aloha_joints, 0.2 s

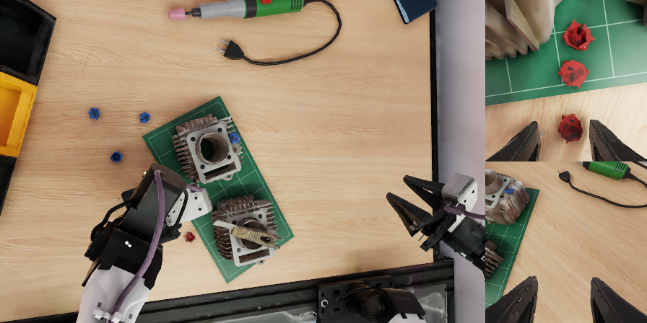R joints -11 54 50 -49 -35 -37, 254 -253 219, 60 48 -64, 63 -78 1, 41. L joints -29 90 40 -22 16 37, 235 119 23, 13 -38 -92, -94 -34 0, 36. Camera 306 207 714, 0 -33 -94, -2 -94 33
[-0.508, 1.563, 0.692, -0.381, 0.274, 0.654, 0.39, -0.187, 0.940, 0.868, -0.847, -0.619, -0.654, 0.44]

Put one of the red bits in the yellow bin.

[-0.509, 1.566, 0.655, -0.339, 0.276, 0.644, 0.37, -0.187, 0.940, 0.868, -0.847, -0.620, -0.654, 0.45]
